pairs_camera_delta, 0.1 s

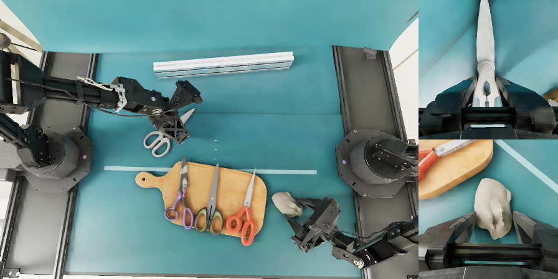R 245 199 766, -53 -31 79, 70 -68 20, 54. L -123 -29 839, 4 28 96, 71 67 -23, 29. Camera 806, -1 -29 -96

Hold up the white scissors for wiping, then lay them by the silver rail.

R: position x=-1 y=+3 z=+2 rotation rx=-0.5 ry=+0.0 rz=+0.0 grip=-40 | L: rotation rx=+0.0 ry=-0.1 rz=+0.1 grip=-29
